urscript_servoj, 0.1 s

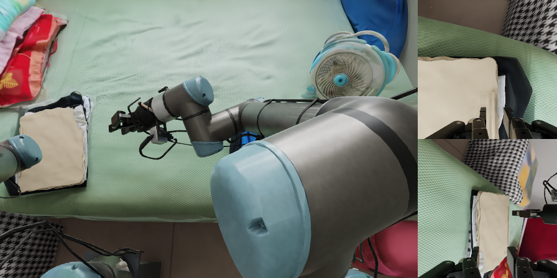R joints 115 -60 111 -171 -37 23, 415 291 196, -7 85 -53, -27 49 83, 41. L joints 121 -81 133 -155 -87 20, 322 655 100, 17 16 -97, -21 97 12, 26. Camera 79 0 814, 45 2 -89, 2 -100 -1
servoj([2.0096, -1.0475, 1.9399, -2.9804, -0.6509, 0.3937]) # right
rq_move(137) # right
servoj([2.1068, -1.4203, 2.3192, -2.6966, -1.5179, 0.3445]) # left
rq_move(179) # left

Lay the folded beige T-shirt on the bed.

rq_move(135) # right
servoj([2.1052, -1.4091, 2.3214, -2.7101, -1.5171, 0.3434]) # left
rq_move(182) # left
